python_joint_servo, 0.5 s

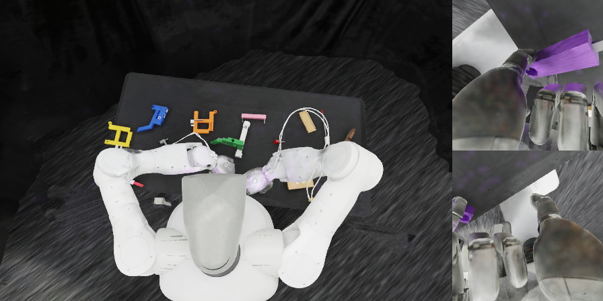R joints 122 -29 -74 118 -129 -38 15, 231 -131 111, -2 2 -100, 16 -99 -3, 52, tips -51 -66 201, -49 -128 202, -24 -78 98, -3 -82 92, 18 -87 80. L joints 86 -31 -32 99 -115 1 23, 282 -15 60, -18 -4 -98, 22 -98 0, 30, tips -45 74 197, -45 114 198, -25 75 101, -5 78 96, 15 80 86. Camera 42 -27 1288, 30 1 -96, 2 -100 -1
right.servo_j([2.133, -0.504, -1.286, 2.053, -2.253, -0.664, 0.263])
right.gripper.move(0.052)
right.move_thumb(-0.051, -0.066, 0.201)
right.move_index(-0.049, -0.128, 0.202)
right.move_middle(-0.024, -0.078, 0.098)
right.move_ring(-0.003, -0.082, 0.092)
right.move_little(0.018, -0.087, 0.080)
left.servo_j([1.509, -0.536, -0.563, 1.729, -2.003, 0.025, 0.395])
left.gripper.move(0.030)
left.move_thumb(-0.045, 0.074, 0.197)
left.move_index(-0.045, 0.114, 0.198)
left.move_middle(-0.025, 0.075, 0.101)
left.move_ring(-0.005, 0.078, 0.096)
left.move_little(0.015, 0.080, 0.086)

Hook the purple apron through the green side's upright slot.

right.servo_j([2.146, -0.533, -1.294, 2.028, -2.150, -0.701, 0.312])
right.gripper.move(0.055)
right.move_index(-0.048, -0.127, 0.202)
left.servo_j([1.571, -0.557, -0.547, 1.745, -1.882, 0.077, 0.424])
left.gripper.move(0.000)
left.move_little(0.015, 0.081, 0.086)
